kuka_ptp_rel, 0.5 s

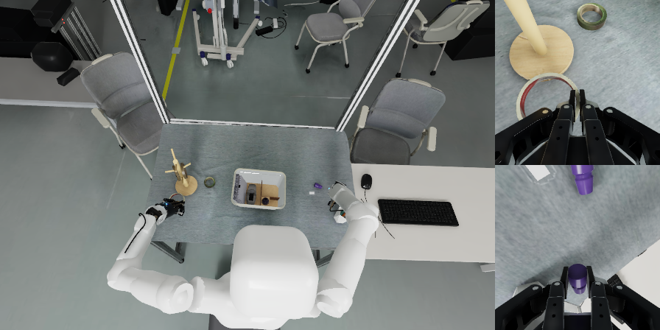R joints -75 -32 133 -48 18 -13 36, 466 -467 59, 18 -36 -92, 76 -55 36, 26. L joints -12 47 -31 -80 -41 -23 -32, 427 343 59, 55 -35 -76, -53 -85 0, 8. Camera -19 35 1291, 48 -2 -88, 0 -100 2

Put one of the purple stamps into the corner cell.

R: PTP_REL {A1 0.35, A2 0.20, A3 -0.04, A4 0.61, A5 0.04, A6 -0.25, A7 -0.17}
R: GRIP(10.2)
L: PTP_REL {A1 -0.66, A2 0.67, A3 -1.76, A4 0.20, A5 0.65, A6 0.58, A7 0.98}
L: GRIP(0.0)
